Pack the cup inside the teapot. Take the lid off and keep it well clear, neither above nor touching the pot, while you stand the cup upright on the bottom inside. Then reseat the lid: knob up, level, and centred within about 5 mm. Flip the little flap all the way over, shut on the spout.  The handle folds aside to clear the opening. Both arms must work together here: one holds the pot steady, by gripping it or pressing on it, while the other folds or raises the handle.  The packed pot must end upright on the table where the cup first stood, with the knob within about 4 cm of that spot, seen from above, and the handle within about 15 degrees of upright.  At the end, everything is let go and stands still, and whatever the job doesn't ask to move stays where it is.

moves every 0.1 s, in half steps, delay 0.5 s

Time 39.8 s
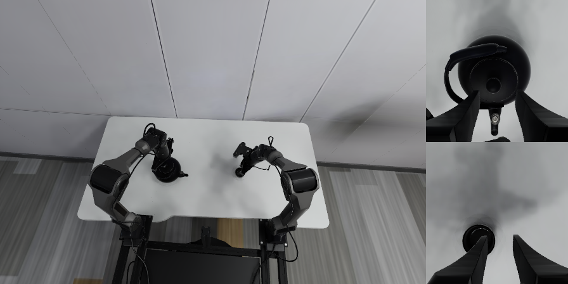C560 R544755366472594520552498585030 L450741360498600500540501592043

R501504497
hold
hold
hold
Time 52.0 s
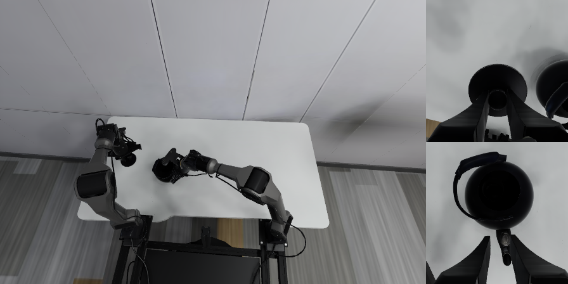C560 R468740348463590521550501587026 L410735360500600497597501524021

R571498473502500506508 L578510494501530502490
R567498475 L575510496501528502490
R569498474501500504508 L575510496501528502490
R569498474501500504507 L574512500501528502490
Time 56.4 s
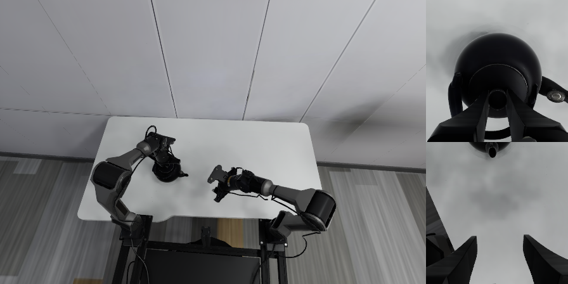C560 R511739331458588523549501587054 L449749359498600498597501476028

L515448495501502496512
L530442490503506490510
L554456479506514485519
L573472473506518479515
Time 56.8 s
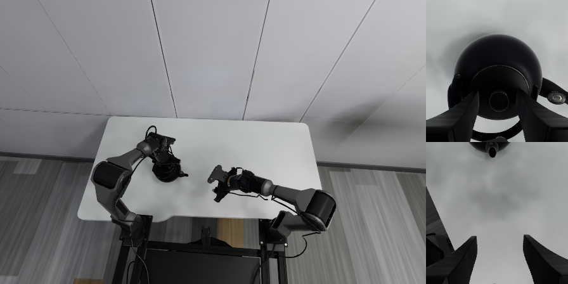C560 R511739331458588523549501587054 L449750359498600498597501476048

L579482471505518477507
L552488478503510484500
L543494483504506486500
L539498484502506489500
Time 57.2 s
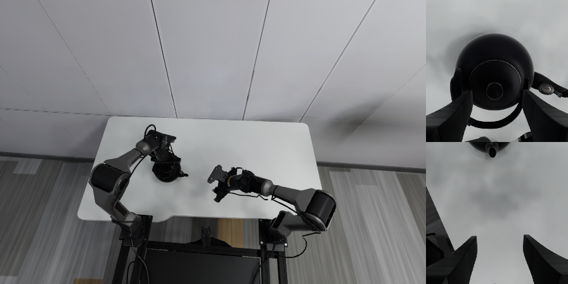C560 R511739331458588523549501587054 L452743358500600499596499472068

L542500486502506489500
L534500488503504490500
L528502490503502490500
L524502490502502493500
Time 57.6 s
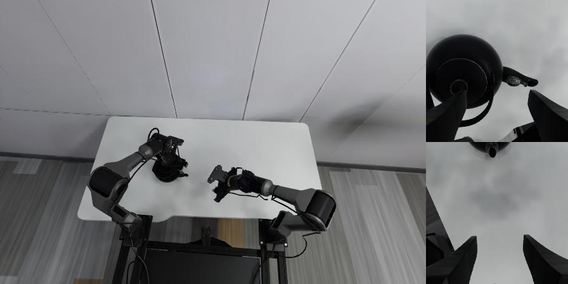C560 R511739331458588523549501587054 L462742354508600499593492464074

L523502492500502494500
L521502493
L519504494501500496500
L518508492
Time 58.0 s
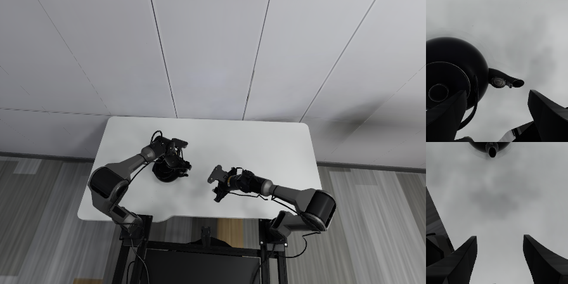C560 R511739331458588523549501587054 L467744352512599500591489461074

L514506493501500496500
L511504494
L508502497
L506500498
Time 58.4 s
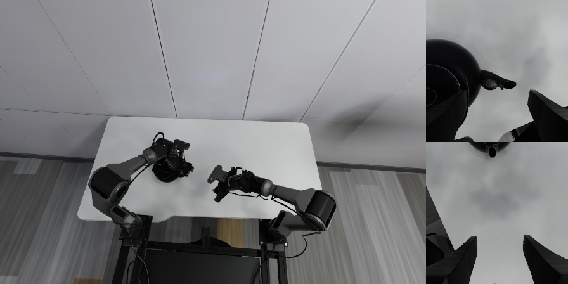C560 R511739331458588523549501587054 L470744351514599501590487459074

L504500499
L504500499
hold
hold
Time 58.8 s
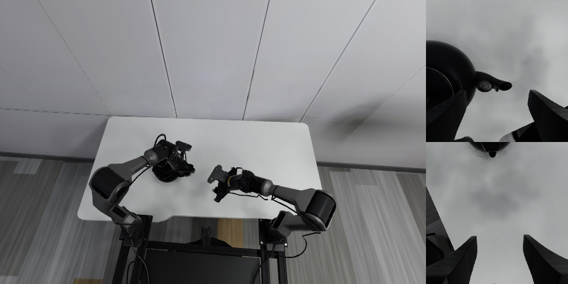C560 R511739331458588523549501587054 L471745350515599502590487458074

hold
hold
hold
L500512500
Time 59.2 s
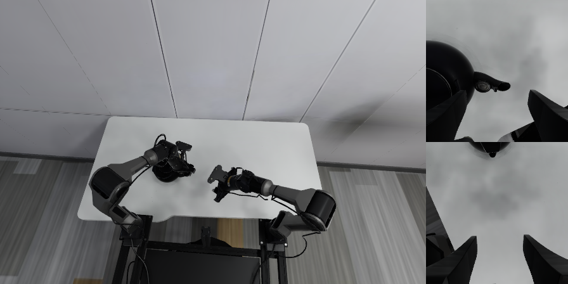C560 R511739331458588523549501587054 L472745350516599501590486458074

L498524501
L498532501
L500534500
L503534501
L506536500
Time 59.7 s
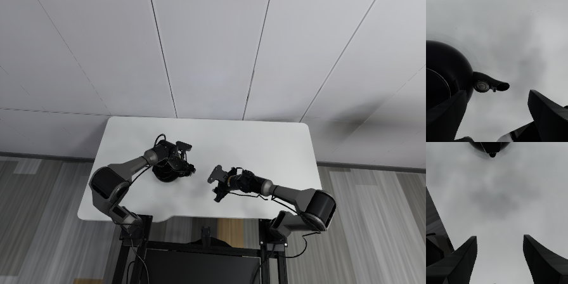C560 R511739331458588523549501587054 L472745350516599501590486459074

L506526500
L508516497
L507508496
L508504493
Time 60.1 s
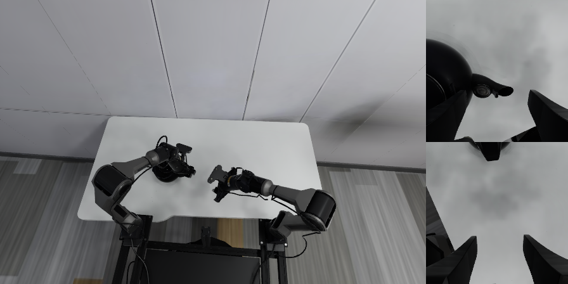C560 R511739331458588523549501587054 L472751349516599501590486459074

L510494492
L511484494
L509478495
L511470496
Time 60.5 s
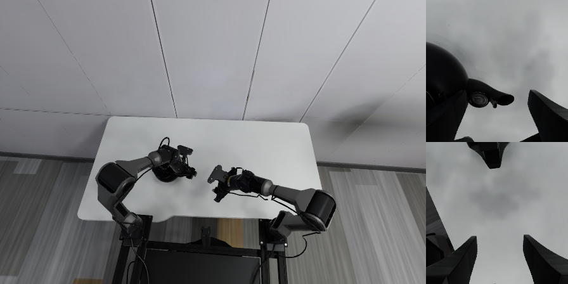C560 R511739331458588523549501587054 L473754349517599501590485459074

L514466497
L518462496
L521464495
L523466494
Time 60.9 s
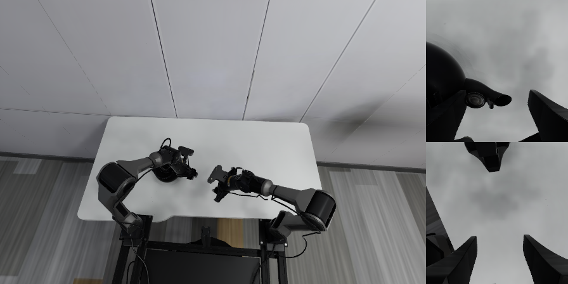C560 R511739331458588523549501587054 L474754348516599501590486460075

L529472492
L533474491
L538480487
L540484486
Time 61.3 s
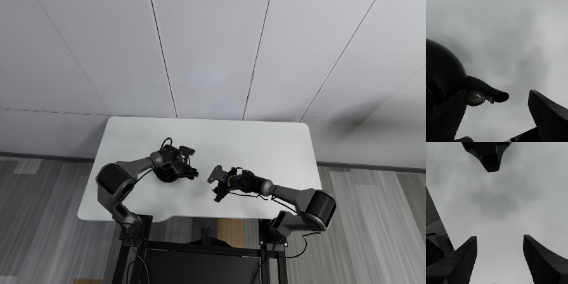C560 R511739331458588523549501587054 L475751347515599500590486460075

L536494488
L530502490
L523508494
L519510500
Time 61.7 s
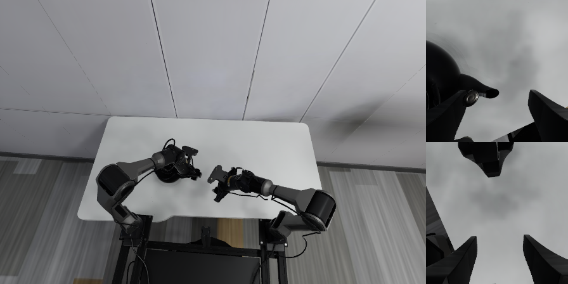C560 R511739331458588523549501587054 L480749345516599500590486459075

L512506504
L508502506
L503472508
L499442509
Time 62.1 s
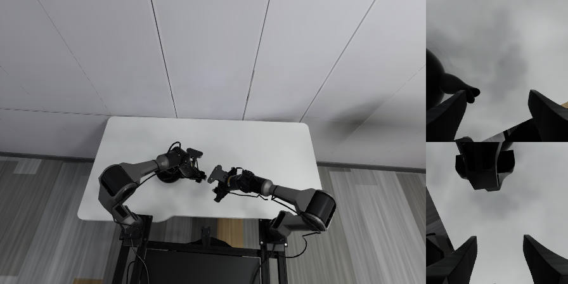C560 R511739331458588523549501587054 L484750342515599500590486459075

L498444507
L480456505504486494500
L458472500506470492500
L444480498508458491495
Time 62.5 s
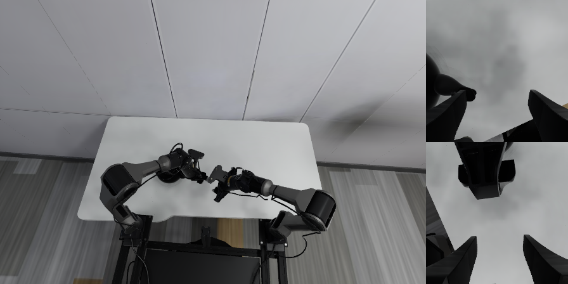C560 R511739331458588523549501587054 L485750342516599500590486459075

L441484499509454489495
L441484501511454488493
L442484503513454487495
L442484503513454487494
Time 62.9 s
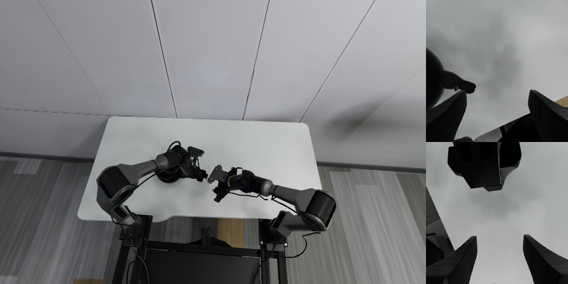C560 R511739331458588523549501587054 L483744342517599502592485464075

L442484503513454487495
L442484503511454488493
L440484504511454488495
L440486504511454488494
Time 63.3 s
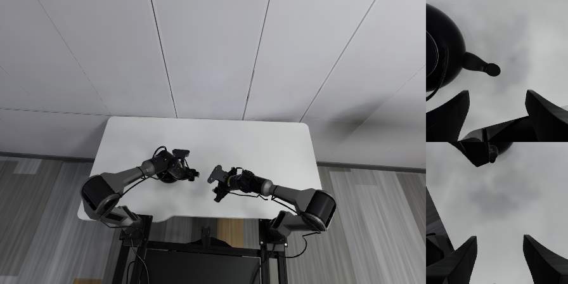C560 R511739331458588523549501587054 L473742341521597510597480489066

L441488501513456489495
R476506510501498502500 L446494504513456487495
R452512521501496504500 L451498506512456485500
R430514530504496505500 L461500509511458482500
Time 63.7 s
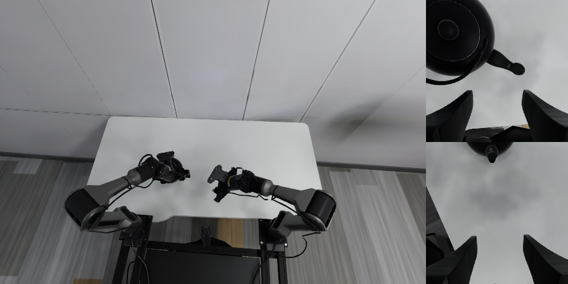C560 R511739331458588523549501587054 L464741340523595521596474514058

R420512538504496507500 L469500508511458477500
R417510537505496509500 L474502509511460475500
R417510537505496509500 L478504510511460475500
R418512532505494509500 L480506509511460475500
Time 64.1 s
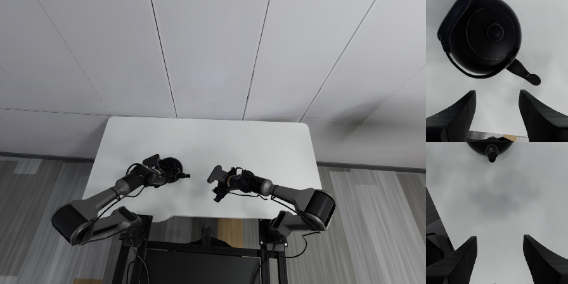C560 R509740332458588522548501587054 L455741339522592531587467536051

R418512532504494507500 L480506509512458475500
R422510531504494507500 L480506511512460475500
R431508528504496507500 L482504510512466479500
R440506523504496507500 L485500512511474483500
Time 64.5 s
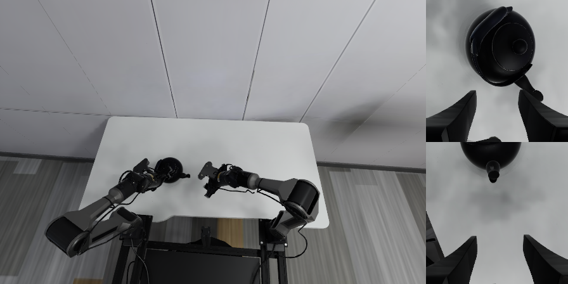C560 R497743337456587522547502588054 L450743340524588540573456553051

R458504514504498505500 L491496510509484489500
R464502512504498505500 L492496509508488491500
R466502512503498503500 L492496509506490492500
R466502512503498503500 L494498506506488492500
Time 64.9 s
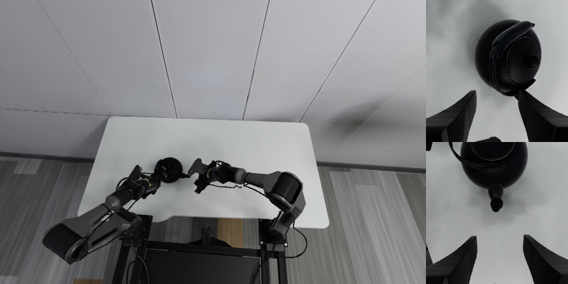C560 R486746342453586522545502589054 L447746340525583549552445566051

R469502508503498503500 L494496506506490492500
R473502507 L496496506506490492500
R473502507503498503500 L494496506506492494500
R474502509 L494496506506492494500
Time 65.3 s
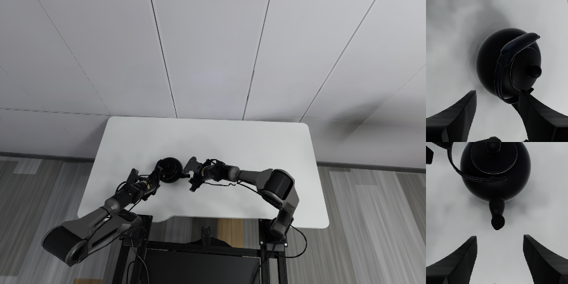C560 R481747345452585522545502589054 L445747341525581553543441569051

R475502508 L496494506506492494500
R480500505 L498494505505496496500
R484498503 L500492506
R488498502 L500492506
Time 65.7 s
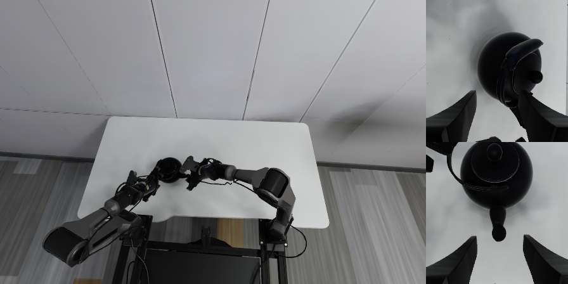C560 R478747346451585522544502590054 L444747341525579555536439571051

R488498502 L499492504
R488500502 L499492504
R488500502 L499494504
R490498501 L499496504
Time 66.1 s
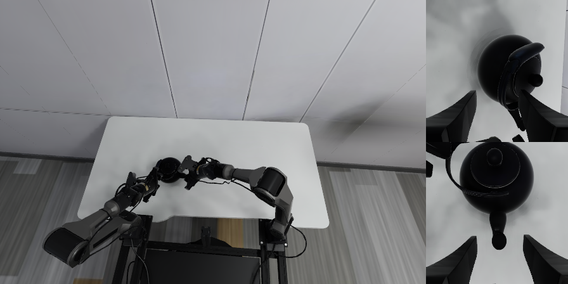C560 R477748346451584522544502590054 L444748341525578557532438572051

R494498502 L499496503
R496498501
hold
hold
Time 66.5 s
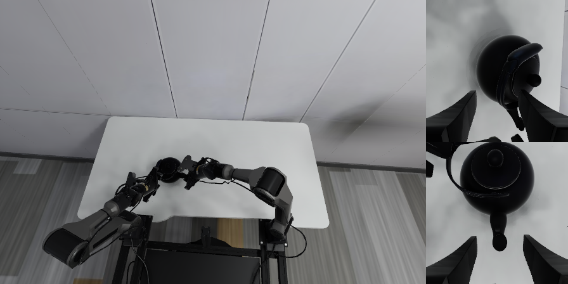C560 R476748347451584522544502590054 L444747341525578557532437571051

hold
hold
hold
hold
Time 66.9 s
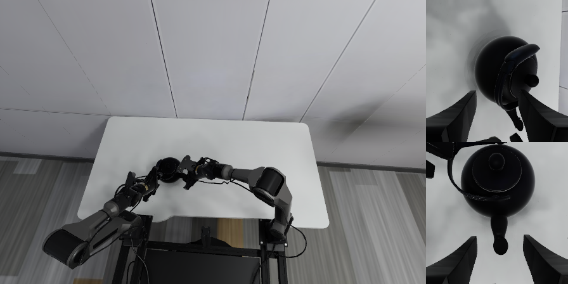C560 R475748347450584523543501590054 L444747341525577558533437570051

hold
R493516504
R486534507
R480546509500500500494 L504506505
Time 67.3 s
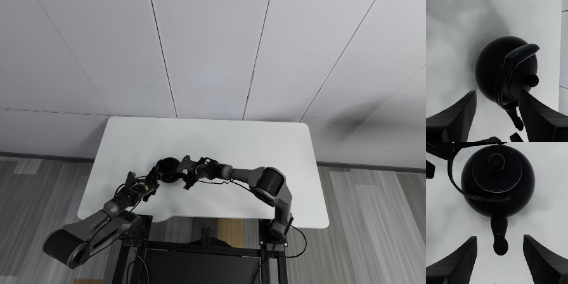C560 R475748347450584523543501590054 L444747341526577558533437570051

R478550510500500500494 L506512511
R476548510501500502493 L510514516
R476546510 L510518518
R483530506501498502493 L510520518
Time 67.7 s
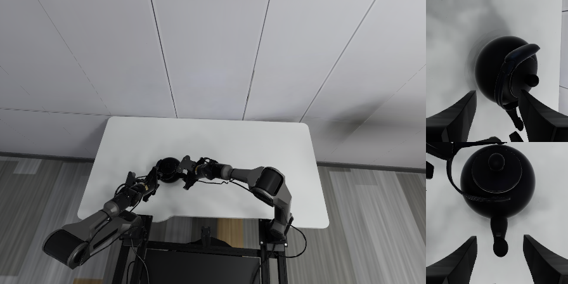C560 R474750347450584523544501590054 L444747341526577558533437570051

R492516503501498502494 L510522516
R496500501501500502467 L510522516
R498494501500500500469 L510522516
R500492500500500500482 L509510514504502499500
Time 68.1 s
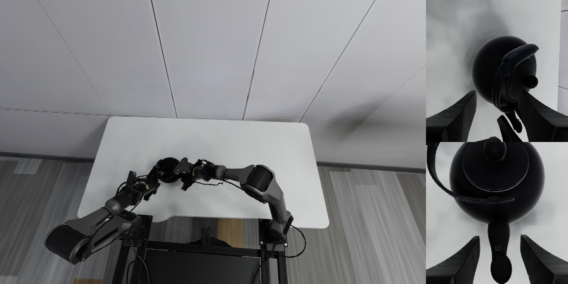C560 R471759349451584523544501590046 L445748343526577559532436570051

R500490500500500500482 L511498513506502498500
R500490500500500500482 L510494511506502498490
R501490502 L508492510506502498490
R501490502 L508484512509502497495
